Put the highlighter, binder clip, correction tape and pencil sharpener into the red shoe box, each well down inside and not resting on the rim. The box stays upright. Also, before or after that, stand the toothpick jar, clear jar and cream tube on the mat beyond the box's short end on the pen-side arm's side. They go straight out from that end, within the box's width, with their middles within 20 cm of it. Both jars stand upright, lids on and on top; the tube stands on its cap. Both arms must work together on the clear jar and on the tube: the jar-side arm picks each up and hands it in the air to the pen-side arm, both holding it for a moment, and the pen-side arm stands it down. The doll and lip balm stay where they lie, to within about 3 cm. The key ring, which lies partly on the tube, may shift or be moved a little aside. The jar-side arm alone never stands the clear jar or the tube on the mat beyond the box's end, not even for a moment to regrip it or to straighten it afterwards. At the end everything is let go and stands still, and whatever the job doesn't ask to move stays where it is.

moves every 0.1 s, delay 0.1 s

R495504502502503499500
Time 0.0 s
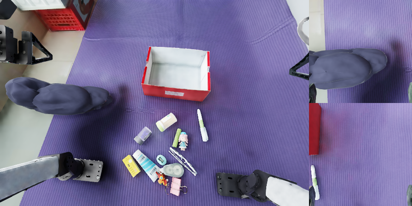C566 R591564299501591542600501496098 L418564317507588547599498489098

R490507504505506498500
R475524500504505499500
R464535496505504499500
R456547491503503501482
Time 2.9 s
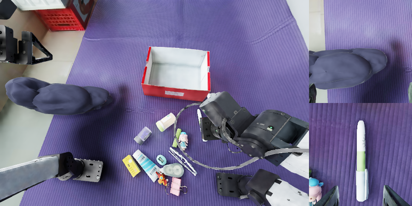C566 R544618281496595531599500511048 L418564317507588547599498489098

R502501498
R501501498
R501501498
R502501498
R502501498
R502501498
R502501498
R502501498
R501501498
R495510506501500502500
R489518515504500504500
R489531519504500504500
R490535521504499504500
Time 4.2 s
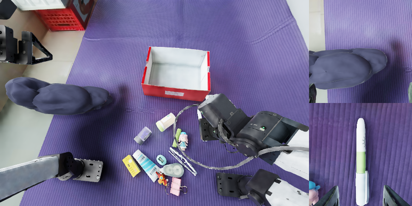C566 R544622282497595531599500511048 L418564317507588547599498489098

R493529519503499503500
R494521516503499503500
R495513512502499503500
R498512507500499502500
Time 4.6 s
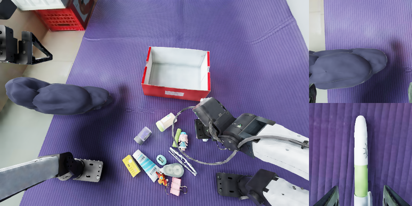C566 R544633284498595531599499511048 L418564317507588547599498489098

R498508505
R497504504
R496501503
R497500503
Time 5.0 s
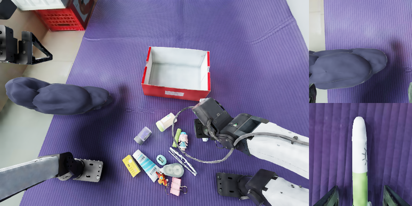C566 R544635285498595530599498510048 L418564317507588547599498489098

R497500502
R497500502
R497500502
R497500502
R497500501
R497500501
R497501502
R497500502
R497500502
R497501501
R497500501
R497501501
R497501501
R497501501
R497500501
R497500501
R498501501
R498500501
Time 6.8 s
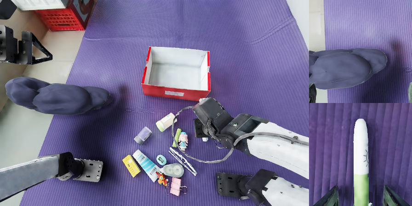C566 R544635286498595531599499510048 L418564317507588547599498489098

R498500501
R498500501
R498500501
R498501501500499501460
R498501501500499501460
R498501501500500501472
R497500500499499501483
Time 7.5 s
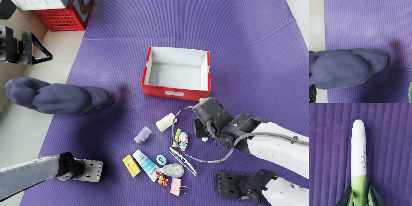C566 R544635286498595531599499511018 L418564317507588547599498489098

R497500501499499501483
R498500501499499501483
R501491493496501498490
R505481485493502495490
R499457487492502494490
R492437492494502493490
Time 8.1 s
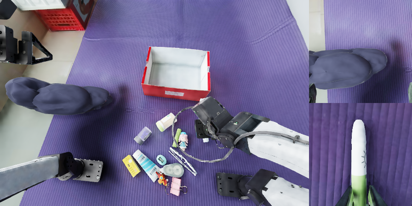C566 R545633284501596527599497510018 L418564317507588547599498489098

R483422508498500495490
R482419517499499496490
R486431530498499496490
R488445539497499496490
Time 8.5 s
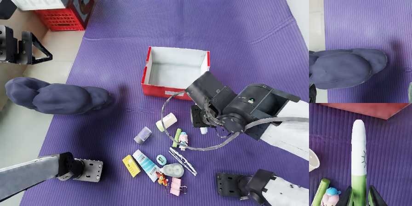C566 R535608290499596529599498511018 L418564317507588547599498489098

R492460554497499496490
R496467566498500497490
R497478576500500499490
R496485581502501502490
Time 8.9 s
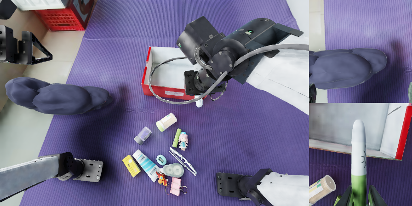C566 R531595311502596529600495508018 L418564317507588547599498489098

R494502574504501504490
R493515568505502505490
R490536553506503506490
R487549550508504507490
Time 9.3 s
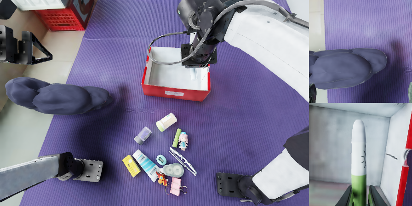C566 R531597334503595532600496503018 L418564317507588547599498489098

R487563537507504507490
R488573527504504506490
R491569516502503505490
R493559510501502504490
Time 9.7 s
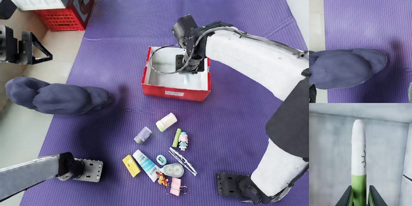C566 R529619341503595532600497500018 L418564317507588547599498489098

R496538505501501503490
R497523503500501502490
R497510503
R497505504
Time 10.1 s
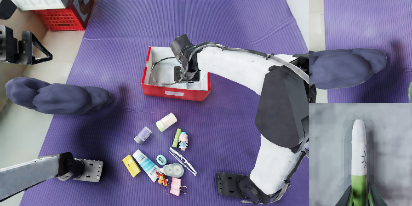C566 R529632340503595530600497499018 L418564317507588547599498489098

R498505502
R498505502
R498505501
R498505501
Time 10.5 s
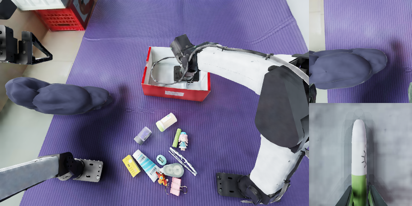C566 R529632341503595531600497499018 L418564317507588547599498489098

R498505501
R498505501
R498505501
R498505501
R499504501
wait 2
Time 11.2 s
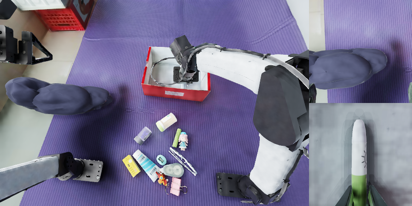C566 R529634341502595530600498499018 L418564317507588547599498489098

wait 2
R500500500500500501515
R501500500500500501515
R501500500500500500513
hold
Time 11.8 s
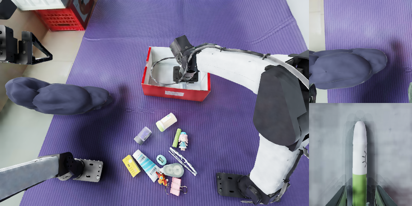C566 R528634341501595531600499499032 L418564317507588547599498489098

hold
hold
R501489493497499499500
R501478485494497498500
R496457480493488500500
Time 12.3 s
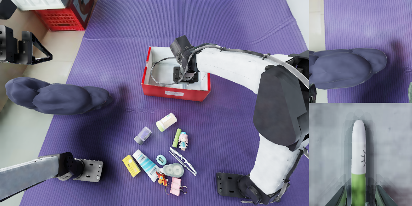C566 R529634340502596529600498499032 L418564317507588547599498489098

R489435479495480503500
R483422474498471506500
R480418468501466508500
R480430456501463508500
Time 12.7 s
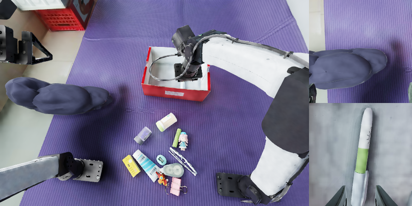C566 R527621335496597523599501514032 L418564317507588547599498489098

R478444447501462507500
R475462435501460505513
R474475427501458504513
R476487419501457502518
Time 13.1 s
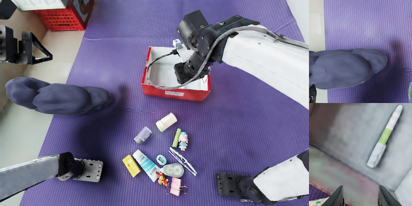C566 R522606321483596521589506546041 L418564317507588547599498489098

R478492416501456502511
R482497415502457500516
R485499416502458499510
R488502417503459497510
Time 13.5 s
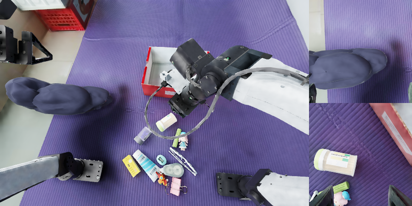C566 R516606294478597509562507578062 L418564317507588547599498489098

R491504418503459496505
R496506420503461496500
R499508422504464496500
R501510431505471498500
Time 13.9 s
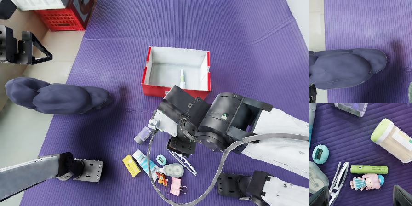C566 R512610266479598501525505597069 L418564317507588547599498489098

R500511439505478499500
R502511458503487499500
R502511473501493500500
R501505488
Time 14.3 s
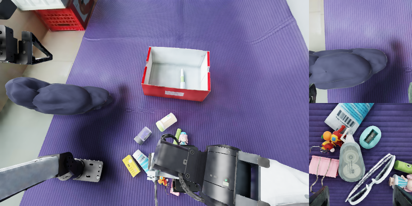C566 R512616246484599497499503600069 L418564317507588547599498489098

R500500496
R498495498502499503500
R499494499502499502500
R500495498
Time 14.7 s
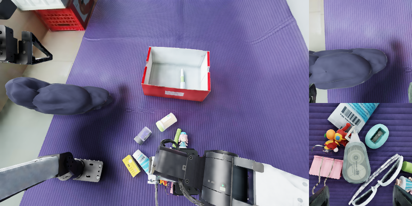C566 R513617244485599497499503600069 L418564317507588547599498489098

R500495498
R500495498
R500495499
R500495499
R491504498502500505500
R483513497502501507500
R483524496502500506500
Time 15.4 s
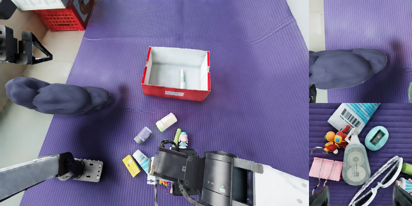C566 R512618244483599497499503600069 L418564317507588547599498489098

R485530496501500504500
R489525498501499503500
R491518499501499502500
R491512500502499503500
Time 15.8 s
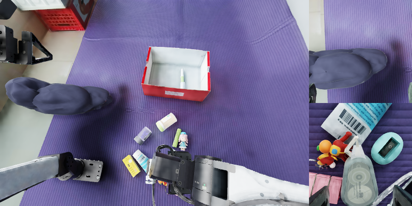C566 R510628243483599497499503600069 L418564317507588547599498489098

R492511499502499503500
R497512498501499501500
R500511497500499499500
R500507498
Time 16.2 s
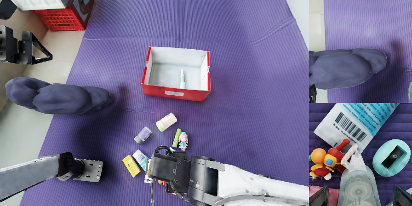C566 R509633243483598497499503600069 L418564317507588547599498489098

R500503498
R500500498
R501499498
R501499498
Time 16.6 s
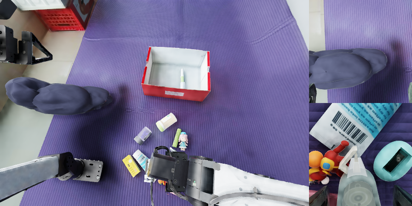C566 R508634243483599497499503600069 L418564317507588547599498489098

R501499498
R500498498
R501499498
R500498498501499500460
R500498498501499500460
R500498498501499500460
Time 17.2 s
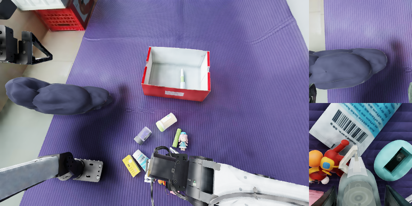C566 R509634243483599497499503600047 L418564317507588547599498489098

R500498499501499500460
R501498499501499500460
R501498499500499500460
R506488498499498497490
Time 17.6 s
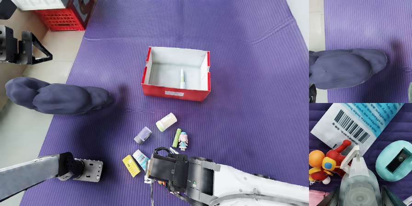C566 R509634243483599497499502600043 L418564317507588547599498489098

R512477497499497493490
R508459505498495494490
R501445513498492497490
R497441536498492500490
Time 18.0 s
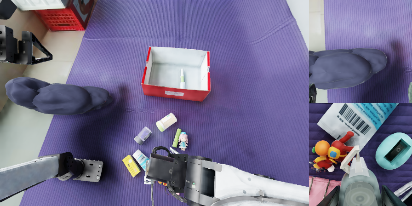C566 R509629243488599497497503600043 L418564317507588547599498489098

R500444554498492501490
R504453568500496502490
R504463572502497503490
R505471574503499504490
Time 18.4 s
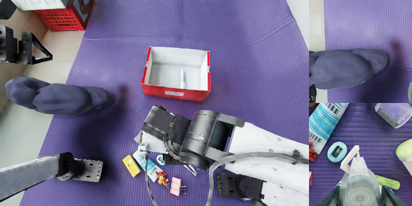C566 R507612264483599500500500600043 L418564317507588547599498489098

R502473577505500506490
R501475580506501507490
R500477582507502508490
R501481583508502509490
